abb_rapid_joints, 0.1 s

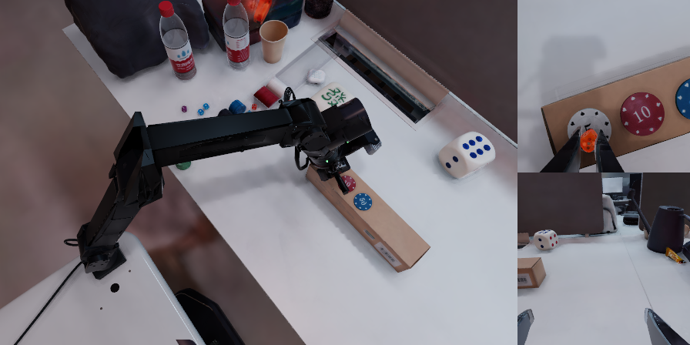R joints -1 0 0 -1 -2 1, 247 -299 152, 100 3 -5, 3 -100 -3, 88. L joints -18 125 113 -53 -2 0, 502 143 91, 38 -12 -92, -30 -95 0, 15. Camera 198 6 747, 24 31 -92, 79 -61 0
T_ROB_R: MoveAbsJ [-1.1,0.0,0.0,-1.0,-1.6,1.4], vmax, fine, tool0;
T_ROB_R: g_MoveTo 88.2;
T_ROB_L: MoveAbsJ [-17.8,124.6,113.3,-52.9,-1.7,-0.2], vmax, fine, tool0;
T_ROB_L: g_MoveTo 14.6;

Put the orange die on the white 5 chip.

T_ROB_L: MoveAbsJ [-18.2,124.8,113.7,-52.8,-2.0,-0.6], vmax, fine, tool0;
T_ROB_L: g_MoveTo 0.0;
